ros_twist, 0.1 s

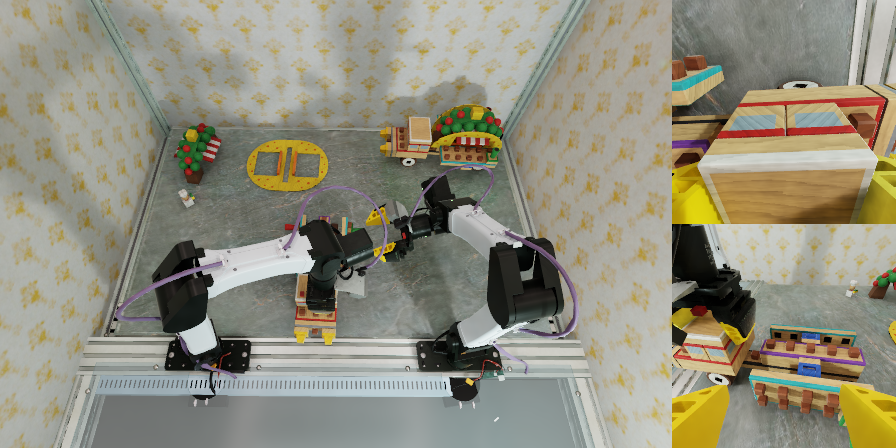R 245 -94 168, -12 96 -25, 99 12 -2, 74. L 126 25 118, -1 1 -100, -100 5 1, 63. Camera -165 3 954, 49 -1 -87, 0 -100 1

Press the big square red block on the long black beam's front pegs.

right_twist: {linear: {x: 0.000, y: 0.000, z: 0.000}, angular: {x: 0.00, y: 0.00, z: 0.00}}
right_gripper: {position: 0.073}
left_twist: {linear: {x: 0.000, y: 0.000, z: 0.000}, angular: {x: 0.00, y: 0.00, z: 0.00}}
left_gripper: {position: 0.022}
